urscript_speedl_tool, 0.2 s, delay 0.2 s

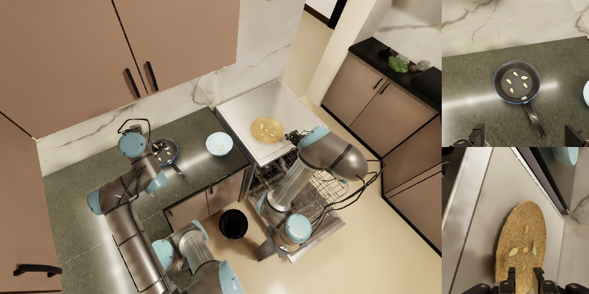R 426 1177 802, -60 54 59, -44 -84 32, 22. L -304 827 491, -13 88 45, 95 -2 31, 88. Camera 1960, 0 85 53, 100 0 0

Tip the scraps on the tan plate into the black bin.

speedl(in_tool([0.002, 0.002, 0.001, 0.01, -0.01, 0.01]), a=5) # right
rq_move(191) # right
speedl(in_tool([0.000, 0.000, 0.000, 0.00, 0.00, 0.00]), a=5) # left
rq_move(0) # left
